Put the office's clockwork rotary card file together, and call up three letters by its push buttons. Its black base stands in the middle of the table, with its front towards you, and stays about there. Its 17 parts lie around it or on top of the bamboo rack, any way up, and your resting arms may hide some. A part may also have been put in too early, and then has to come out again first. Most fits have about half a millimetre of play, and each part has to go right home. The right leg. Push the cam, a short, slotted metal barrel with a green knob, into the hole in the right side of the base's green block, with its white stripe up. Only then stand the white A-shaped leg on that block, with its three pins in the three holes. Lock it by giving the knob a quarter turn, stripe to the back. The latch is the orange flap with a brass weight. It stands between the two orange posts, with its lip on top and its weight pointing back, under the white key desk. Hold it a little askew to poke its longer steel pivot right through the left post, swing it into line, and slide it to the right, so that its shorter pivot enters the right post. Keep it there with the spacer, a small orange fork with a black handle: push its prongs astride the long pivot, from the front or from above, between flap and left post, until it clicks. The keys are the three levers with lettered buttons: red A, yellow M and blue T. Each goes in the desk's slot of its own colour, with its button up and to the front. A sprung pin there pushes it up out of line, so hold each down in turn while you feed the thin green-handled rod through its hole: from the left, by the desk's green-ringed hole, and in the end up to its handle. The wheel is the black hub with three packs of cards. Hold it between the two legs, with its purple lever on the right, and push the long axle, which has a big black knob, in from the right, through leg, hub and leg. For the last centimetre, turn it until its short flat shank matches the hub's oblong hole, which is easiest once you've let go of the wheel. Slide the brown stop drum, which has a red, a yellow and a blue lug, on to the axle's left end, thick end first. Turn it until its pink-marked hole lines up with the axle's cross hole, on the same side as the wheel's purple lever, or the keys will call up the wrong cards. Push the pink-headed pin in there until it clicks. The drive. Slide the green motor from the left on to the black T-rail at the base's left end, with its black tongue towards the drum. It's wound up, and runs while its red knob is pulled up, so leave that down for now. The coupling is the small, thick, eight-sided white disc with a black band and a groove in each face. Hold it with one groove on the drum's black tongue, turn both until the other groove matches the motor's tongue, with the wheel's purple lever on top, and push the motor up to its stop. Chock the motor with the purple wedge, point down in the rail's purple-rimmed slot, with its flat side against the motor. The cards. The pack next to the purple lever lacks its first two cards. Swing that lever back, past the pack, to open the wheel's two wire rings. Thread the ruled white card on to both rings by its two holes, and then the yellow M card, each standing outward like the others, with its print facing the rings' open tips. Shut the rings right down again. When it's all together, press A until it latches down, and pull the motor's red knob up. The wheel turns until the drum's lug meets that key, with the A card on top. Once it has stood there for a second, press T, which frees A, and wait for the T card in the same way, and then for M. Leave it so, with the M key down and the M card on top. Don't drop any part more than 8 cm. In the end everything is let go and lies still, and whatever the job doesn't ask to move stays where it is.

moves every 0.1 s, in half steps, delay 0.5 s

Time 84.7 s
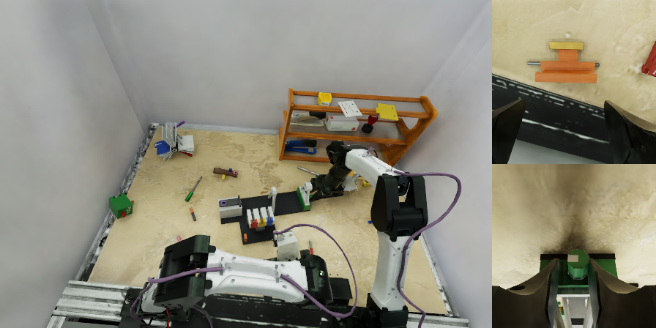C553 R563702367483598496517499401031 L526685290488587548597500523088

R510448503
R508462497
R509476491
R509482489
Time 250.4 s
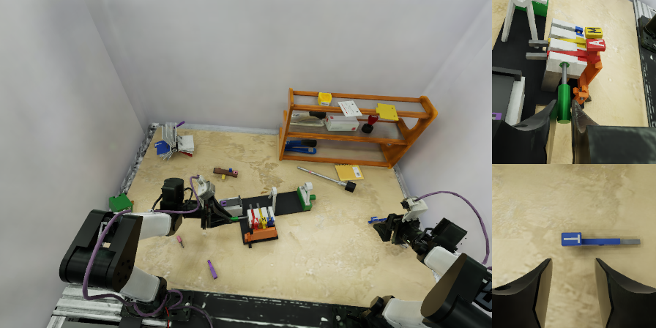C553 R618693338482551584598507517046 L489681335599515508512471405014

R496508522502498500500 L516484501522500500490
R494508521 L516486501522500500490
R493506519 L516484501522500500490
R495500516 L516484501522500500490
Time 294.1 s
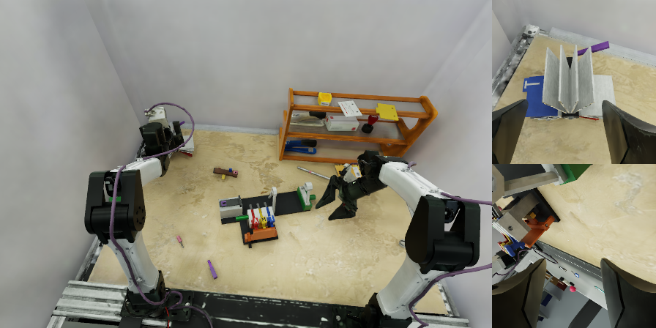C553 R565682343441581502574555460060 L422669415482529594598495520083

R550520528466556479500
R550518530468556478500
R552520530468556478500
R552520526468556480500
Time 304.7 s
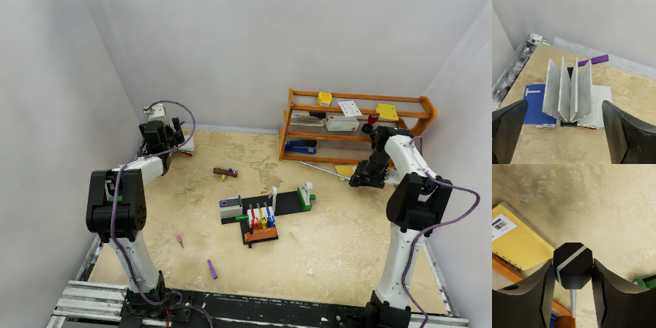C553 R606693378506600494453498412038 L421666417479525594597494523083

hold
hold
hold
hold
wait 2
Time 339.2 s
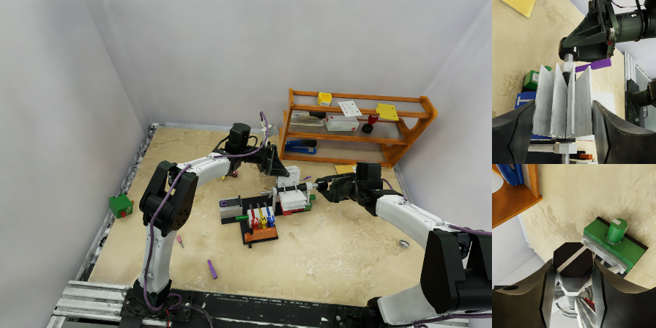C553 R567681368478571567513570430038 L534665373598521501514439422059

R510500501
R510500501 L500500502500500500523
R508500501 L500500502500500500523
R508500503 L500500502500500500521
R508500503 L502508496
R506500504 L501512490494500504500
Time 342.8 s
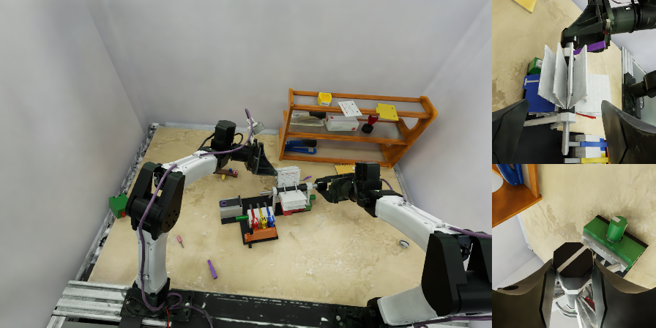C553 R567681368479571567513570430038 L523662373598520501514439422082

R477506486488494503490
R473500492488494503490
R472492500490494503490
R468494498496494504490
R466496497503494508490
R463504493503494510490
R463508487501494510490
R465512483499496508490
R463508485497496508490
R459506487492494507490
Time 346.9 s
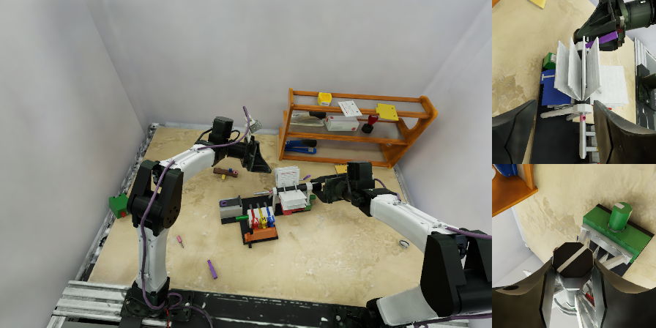C553 R562681367479573565513568428038 L517666377596528500516448416060

R494500496 L433538495518526525500
R494500494 L425542496518526529500
R494500496 L441532494516522525500
R494500496 L434536497518524527500
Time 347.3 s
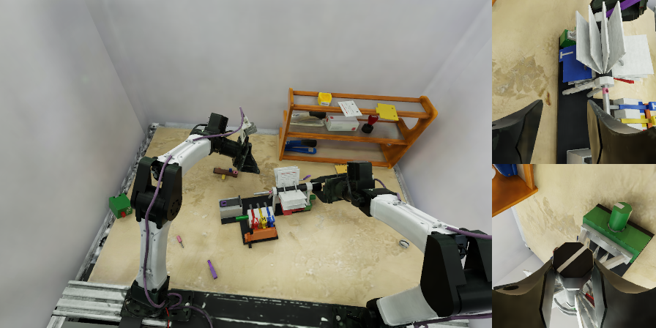C553 R562681367479573565513568428038 L510670380593537495512459410048

R494500496 L428538498518526529500
R494500496 L444530498516522523500
R494500496 L438538503518522525500
R494500496 L434546501518522525500
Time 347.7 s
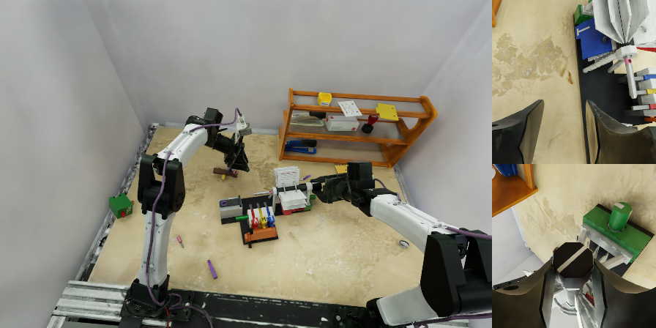C553 R562681367479573565513568428038 L502673385588547493506473404047

R494500496 L446538504516520521500
R494500496 L450544508516518521500
R494500496 L456546503512518519500
R494500496 L462542501511516517500
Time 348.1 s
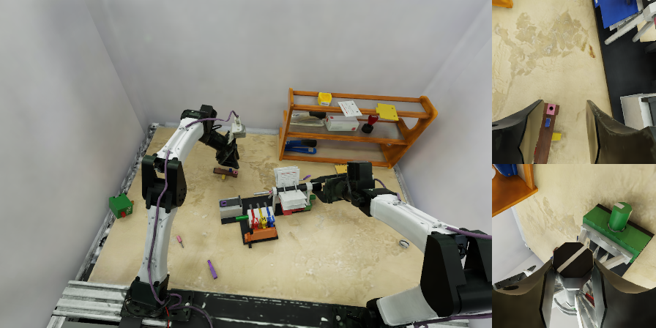C553 R562681367479573565513568428038 L493677390582558493500488401047

R494500496 L466538501509514515500
R494500496 L470534498507512514500
R494500496 L477528492501510510500
R494500496 L483530487496508506500
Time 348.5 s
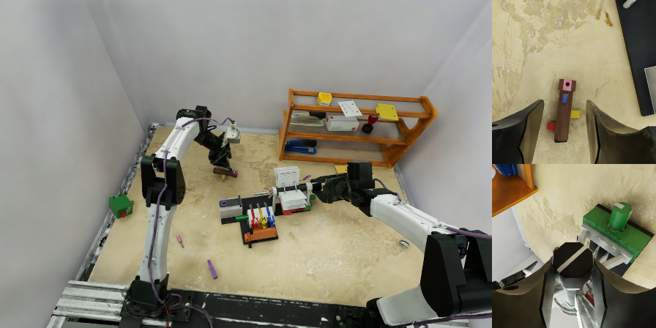C553 R562681367479573565513568428038 L485683395575566495494500400047

R494500496 L487530483494506504500
R494500496 L487524483492504505500
R494500496 L487524481492504505500
R494500496 L487526481492504505500
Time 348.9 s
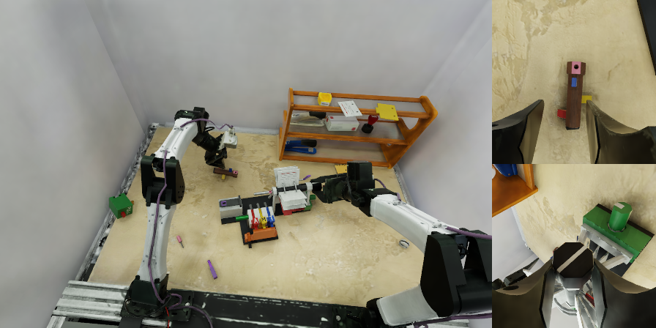C553 R562681367479573565513568428038 L480687398570571497488508401047

R494500496 L486528479490504505500
R494500496 L490526477490502503500
R494500496 L492522477488502503500
R494500496 L496520476488502503500
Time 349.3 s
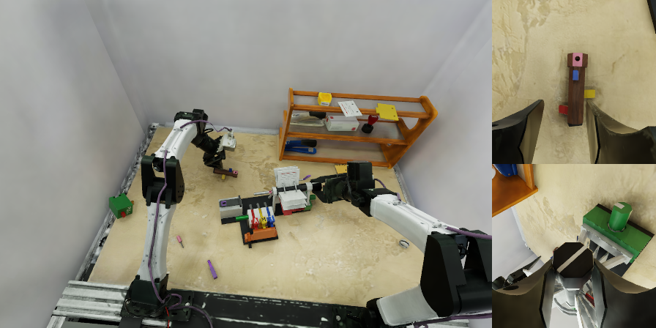C553 R562681367479573565513568428038 L478689398569573497486509401047

R494500496 L498510480492502501500
R494500496 L498508480492502501500
R494500496 L498508480492502501500
R494500496 L498506480492502501500
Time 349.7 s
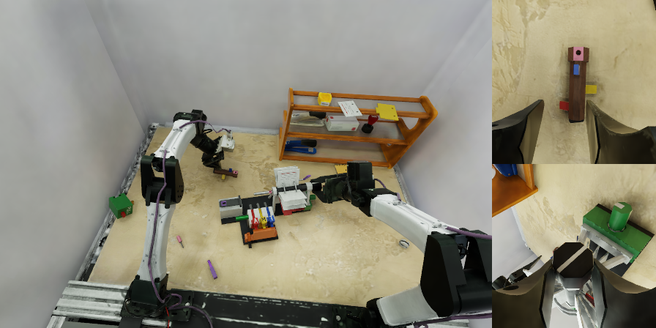C553 R562681367479573565513568428038 L477691398568573497486509401047

R494500496 L499504482492502501500
R494500496 L499502486
R494500496 L499500488
R494500496 L500500494
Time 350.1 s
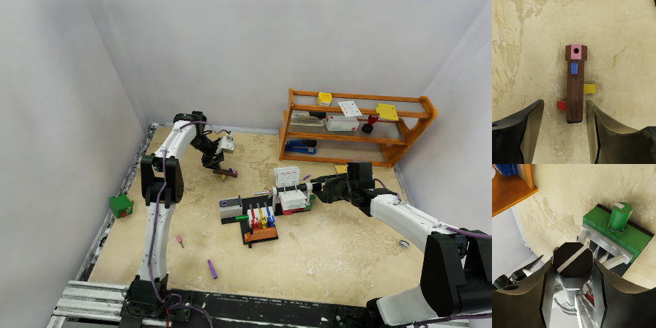C553 R562681367479573565513568428038 L477692398568574496486508401047

R494500496
R494500496
R494500496
R494500496 L502500504
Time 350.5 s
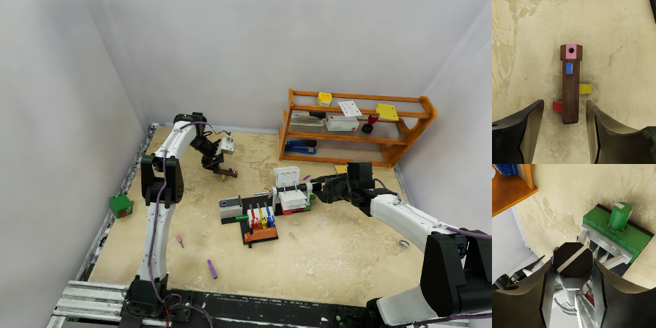C553 R562681367479573565513568428038 L476693397567574494485506401047

R494500496 L502498504
R494500496 L502498504
R494500496 L502498506
R494500496 L502498504
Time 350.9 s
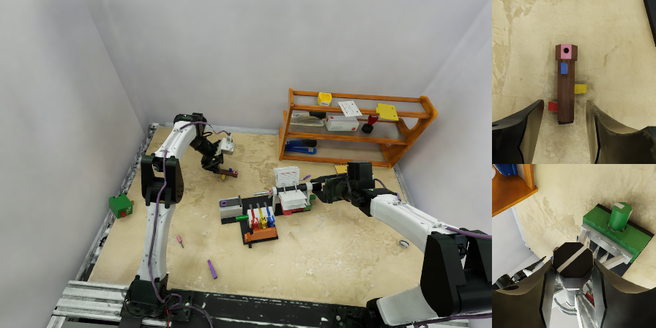C553 R562681367479573565513568428038 L476693395567574493484504401047

R494500496 L502498504
R494500496
R494500496
R494500496 L512510503
R494500496 L525520506504498500500
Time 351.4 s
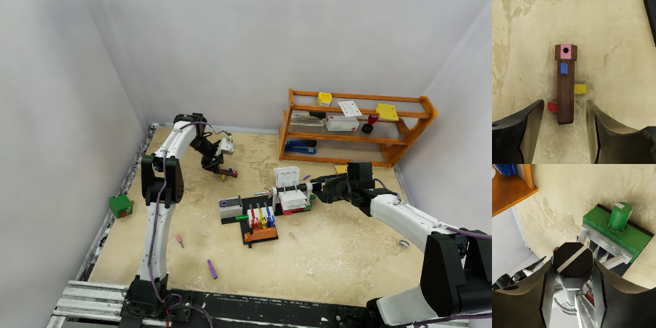C553 R562681367479573565513568428038 L476693396567574493484504401047

R494500496 L532530500502500500500
R494500496 L536536495
R494500496 L536518497
R494500496 L532510500
R494500496 L524506500502498500500
R494500496 L520504498
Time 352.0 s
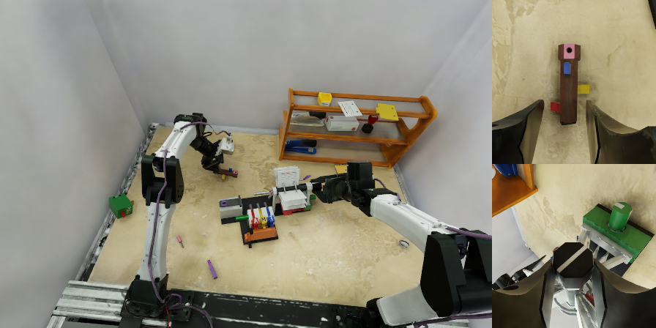C553 R562681367479573565513568428038 L477696396567574493485504401047

R494500496 L518498499
R494500496 L520502496
R494500496 L522506494500500500500
R494500496 L525510492
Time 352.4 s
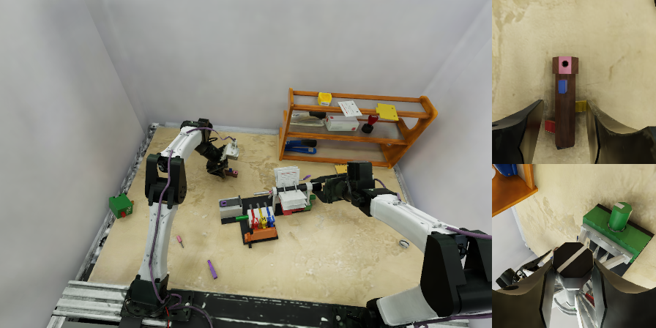C553 R562681367479573565513568428038 L481700395567574492484504401047

R494500496 L525510492
R494500496 L521510492
R494500494 L519510492
R494500496 L519510490
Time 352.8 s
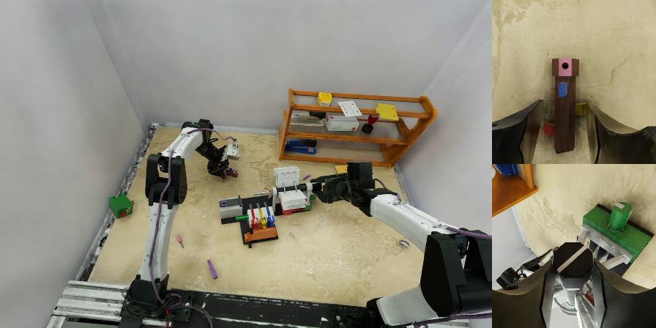C553 R562681367479573565513568428038 L481701395567574493486503401047

R494500496 L517510491
R494500496 L517510491
R494500496 L515508493
R494500496 L514510493
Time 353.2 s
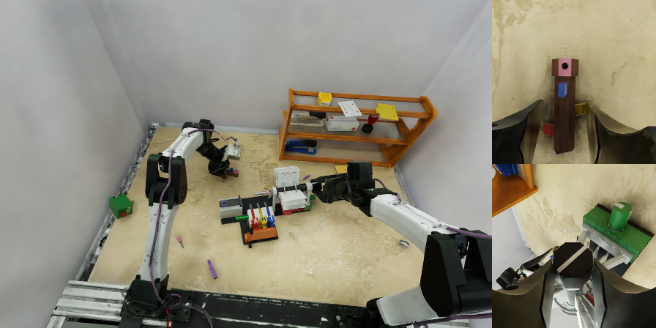C553 R562681367479573565513568428038 L482701396568573493486504401047

R494500496 L512510493
R494500496 L506508494
R494500496
R494500496 L490496505
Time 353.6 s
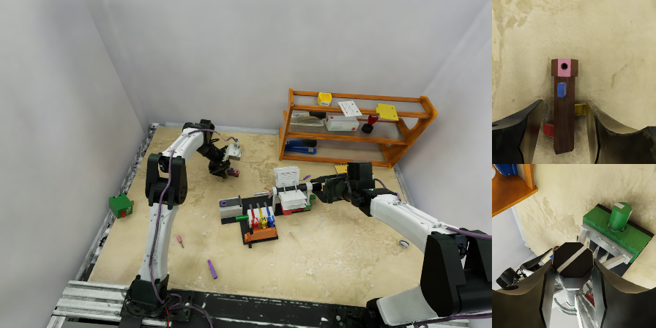C553 R562681367479573565513568428038 L483701395568573494486504401047

R494500496 L488496507
R494500496 L490494505
R494500496 L494494502
R494500496 L494494502
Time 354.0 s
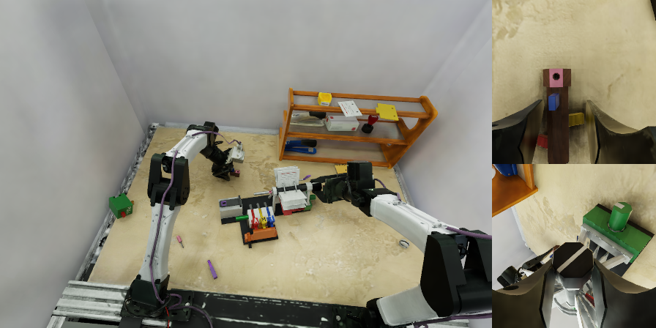C553 R562681367479573565513568428038 L486703394567573492484504401047

R494500496 L494494502
R494500496 L496494502
R494500496 L498494502
R494500496 L500494502
R494500496 L502496502
R494500496
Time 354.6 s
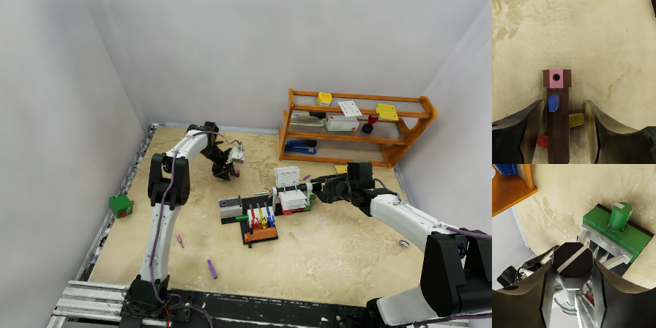C553 R562681367479573565513568428038 L486703394567574492484504401047

R494500496 L500500500500502500463
R494500496 L500500500500502500463
R494500496 L500500500500502500473
R494500496 L500504496498502500487
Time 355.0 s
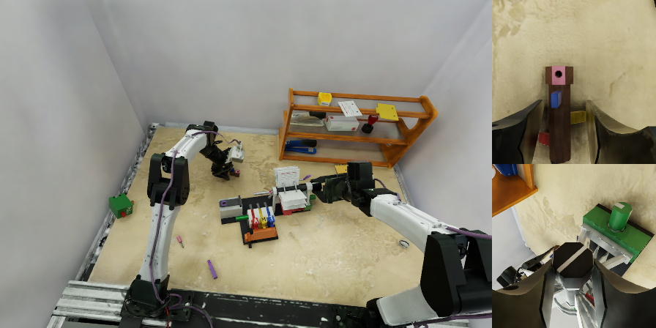C553 R562681367479573565513568428038 L485702395567574493484504401047

R494500496 L500508494498502500487
R494500496 L500508496498502500487
R494500496 L500492494
R494500496 L497476490496500502490
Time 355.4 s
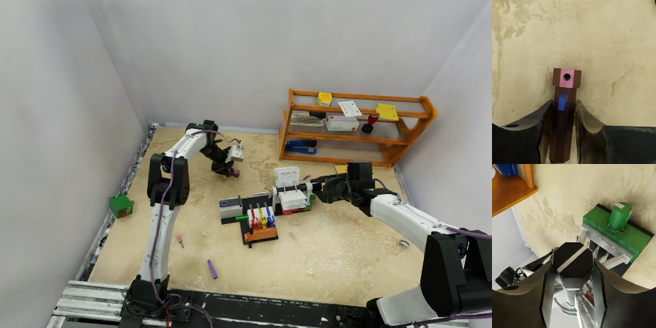C553 R562681367479573565513568428038 L485701395567574493485505401023

R494500496 L497460492
R494500496 L498446496
R494500496 L500442500
R494500496 L498440502502500500490
